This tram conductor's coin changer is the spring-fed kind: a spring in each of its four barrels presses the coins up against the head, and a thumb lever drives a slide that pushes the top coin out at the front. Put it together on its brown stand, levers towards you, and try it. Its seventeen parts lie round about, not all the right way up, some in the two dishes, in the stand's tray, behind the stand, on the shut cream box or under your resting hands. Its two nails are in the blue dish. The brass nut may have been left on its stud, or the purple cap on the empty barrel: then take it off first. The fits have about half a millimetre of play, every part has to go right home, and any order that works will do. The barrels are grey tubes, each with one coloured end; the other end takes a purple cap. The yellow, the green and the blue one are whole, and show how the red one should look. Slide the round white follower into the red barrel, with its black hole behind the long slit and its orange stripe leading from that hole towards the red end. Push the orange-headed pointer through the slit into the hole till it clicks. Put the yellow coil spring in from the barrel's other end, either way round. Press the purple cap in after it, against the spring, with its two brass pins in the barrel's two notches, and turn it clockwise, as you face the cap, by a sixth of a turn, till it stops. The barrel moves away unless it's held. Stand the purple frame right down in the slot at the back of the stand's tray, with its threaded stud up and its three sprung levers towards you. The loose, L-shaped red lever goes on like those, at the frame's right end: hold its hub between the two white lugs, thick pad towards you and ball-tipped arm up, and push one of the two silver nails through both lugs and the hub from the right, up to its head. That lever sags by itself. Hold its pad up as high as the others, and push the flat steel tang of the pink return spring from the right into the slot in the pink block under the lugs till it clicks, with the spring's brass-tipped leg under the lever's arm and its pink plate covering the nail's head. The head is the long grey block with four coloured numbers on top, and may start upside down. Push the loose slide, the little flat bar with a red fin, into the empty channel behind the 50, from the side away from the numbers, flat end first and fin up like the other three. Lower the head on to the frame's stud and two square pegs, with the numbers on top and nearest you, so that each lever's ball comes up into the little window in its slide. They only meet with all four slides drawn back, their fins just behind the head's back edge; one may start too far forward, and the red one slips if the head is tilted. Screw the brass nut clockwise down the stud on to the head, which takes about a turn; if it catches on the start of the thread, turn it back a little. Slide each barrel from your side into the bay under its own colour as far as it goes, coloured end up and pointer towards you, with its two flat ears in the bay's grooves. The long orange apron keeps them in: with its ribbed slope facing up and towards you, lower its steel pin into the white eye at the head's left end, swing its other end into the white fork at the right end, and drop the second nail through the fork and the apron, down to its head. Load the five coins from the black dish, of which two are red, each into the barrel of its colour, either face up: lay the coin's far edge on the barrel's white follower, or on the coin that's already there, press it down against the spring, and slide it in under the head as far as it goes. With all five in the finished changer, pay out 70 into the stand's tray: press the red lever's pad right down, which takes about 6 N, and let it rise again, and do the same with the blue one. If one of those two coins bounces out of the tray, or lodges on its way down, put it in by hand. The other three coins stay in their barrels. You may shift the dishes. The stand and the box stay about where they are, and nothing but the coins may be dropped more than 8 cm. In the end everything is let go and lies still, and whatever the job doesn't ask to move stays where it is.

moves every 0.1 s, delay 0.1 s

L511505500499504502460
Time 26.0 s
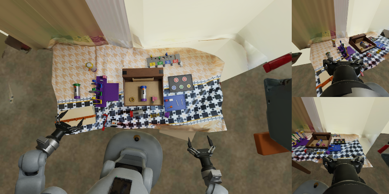C584 R570732222493559581600500508102e538690081 L401732252534560573591499458102e374680108

L523510499498509503460
L542516499496516505469e459493531
L553522498494520507487e446494548
L560525497494523508500
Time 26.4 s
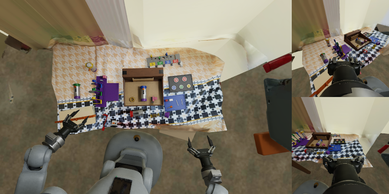C584 R570732222493559581600500508102e538690081 L416739252543567561581502441062e362680120

L561525497495524508500
L560526498494523508500
L559527498494523509500e450471630
L557528497494524510500
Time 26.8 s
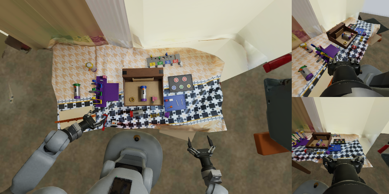C584 R570732222493559581600500508102e538690081 L443749251552576539555504417061e345679155

L551530497494523511500
L550529498494522510500e520475628
L548532500494523512500e535471631
L540533502495523514500e543464626
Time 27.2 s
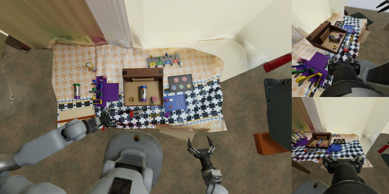C584 R570732222493559581600500508102e538690081 L463755249556580522536500407061e342672194

L534533505496523515500e550462619
L521529509498519515500e546462598
L509524512500515514500e540465575
L498516513501508509500e524475542
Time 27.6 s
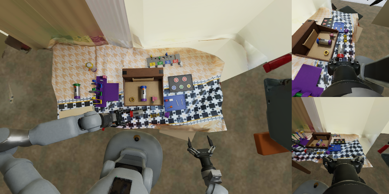C584 R570732222493559581600500508102e538690081 L475763248550586506515498401061e352667220

L495506508501502503500
L497504499
L499500500
hold
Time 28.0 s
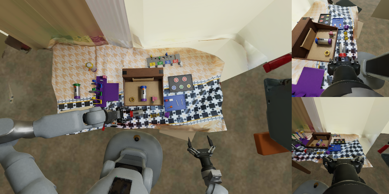C584 R570732222493559581600500508102e538690081 L474764250548588506514500401061e356663228

L502506500
L504510499
L505511498500500501500
L503510499e511493513
L502507499e510488515
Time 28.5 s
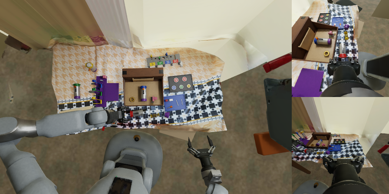C584 R570732222493559581600500508102e538690081 L476768250548588506514499401061e358663230

L500506502
L502506501
L502506501
L502506500e510490511
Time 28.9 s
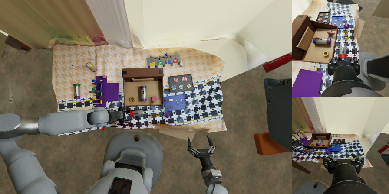C584 R570732222493559581600500508102e538690081 L477769251547588507514500401061e361660233

L501506499e511487513
L500502502500500501460
L499501501500500501460
L500501501500500501460
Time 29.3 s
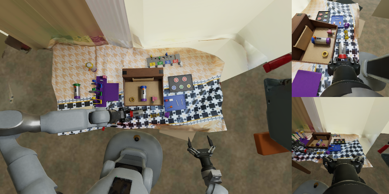C584 R570732222493559581600500508102e538690081 L477771250547588506514499401046e363658236

L500501500500500501460
L499501500500500500460
L499501500500500500460
hold
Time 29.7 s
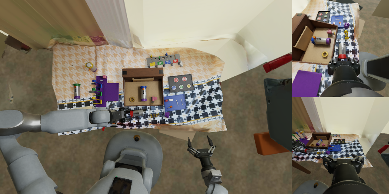C584 R570732222493559581600500508102e539690081 L477771250547588506514500401046e363658236

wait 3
R488503502500496500460 L499488500
R476507503500492500460 L499476500
R457513505500486500460e522487496 L499459508506504499490
R444517506500482501471e531487498 L497449515511507499490e487466494
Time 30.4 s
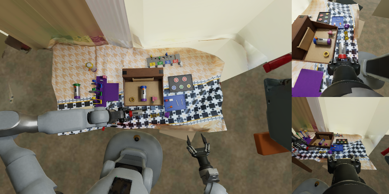C584 R561733224485558580598499519062e543689081 L476763252546588508512502401046e361653235

R437520505499479501484 L494450520515509499490e485463491
R436520506499479501492 L492456521518512499490
R435519508500479501500 L494464514515509499490
R435518508500478501500 L498468509512506500490
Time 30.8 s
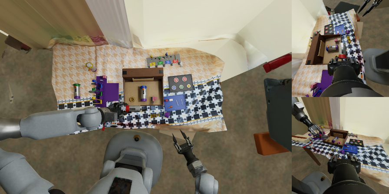C584 R536741226461558572588500547046e556688085 L473744261549584522499526403046e355642231

R435518507500478500500 L501477503508505500490e497484496
R436518508501479500500 L501484502505503500490e500484499
R435518508500479501500 L500492501
R436518508500478501500 L502497499
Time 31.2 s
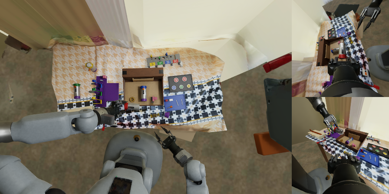C584 R509749229441558557570500572046e567697100 L472737263549583527494534406046e354637229

R437517508500478500500
R437518508500479500500 Le505487504
R437517509501479501500 Le506484505
R438518508500479501500
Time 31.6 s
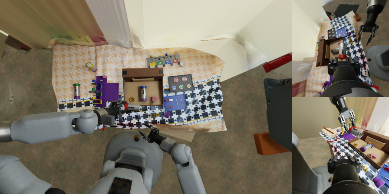C584 R483756231426558536544500590046e571709121 L472737263549583527494534406046e354634230

R445516508500482500500
R450514508500484500500
R460512505500487500500 Le506485504
R468510505500489500500 Le508482505
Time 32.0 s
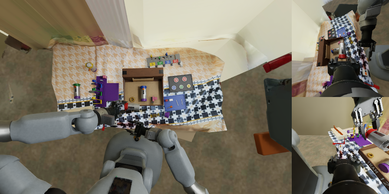C584 R463762234420557518522500598046e566719141 L473737262549583527495533406046e356632231

R478508503500492500500
R484505504500495500500
R493503501
R497501500 Le503493502
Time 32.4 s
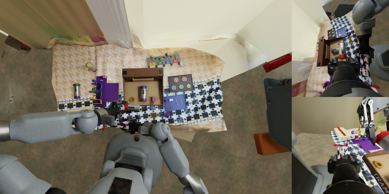C584 R456764235419557511514500599046e562721149 L472737263549583527494534406046e357628232

Le503493502
hold
hold
hold
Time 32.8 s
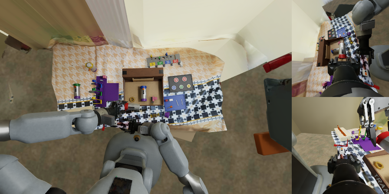C584 R456764234419558511513500599046e561722150 L473737263549583527494534406046e358627232

hold
R494503500
R490505500501500501500
R488505501
R491506500
R494503500
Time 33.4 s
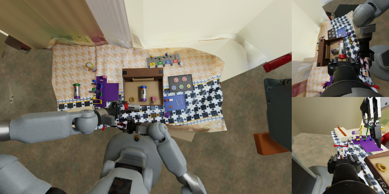C584 R452766234419557511513499599046e559722150 L473737263549583527494534406046e358627232

R495502500
R495503501
R494503501
R495504501
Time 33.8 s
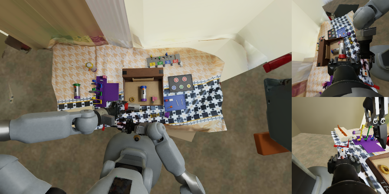C584 R450768234419557511513499599046e558723150 L473737263549583527494534406046e358627232

R495503501
R497502501501500501460
R499500501501500501460
R500500501500500500464
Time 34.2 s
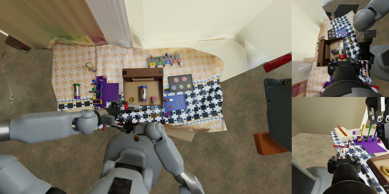C584 R449768235418556511513498599032e557723150 L473737263549583527494534406046e358627232

R500500501499500500468
R500500500499500500468
R500500500500500500468
hold
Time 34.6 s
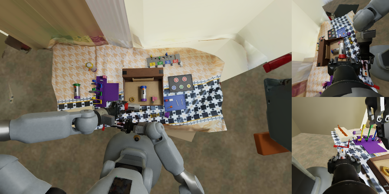C584 R449768235418556511513499599032e557723151 L473737263549583527494534406046e358627232

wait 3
R501487501
R501474501
R513468504503500500490
R525470507505500500490
R546478511507500499490
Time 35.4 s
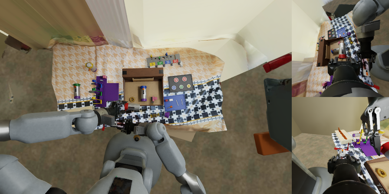C584 R454758235418556512512497599032e562721150 L473737263549583527494534406046e358627232

R559481513509499499490
R568485515510499498490
R568485514510499498490
R566483517510500497490
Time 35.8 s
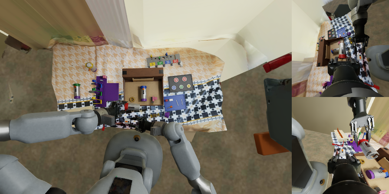C584 R479751240418555517509483598032e574715147 L473737263549583527494534406046e358627232

R563481519510500497490
R546476525509499498490
R533475531508499498490
R514474532506500499490
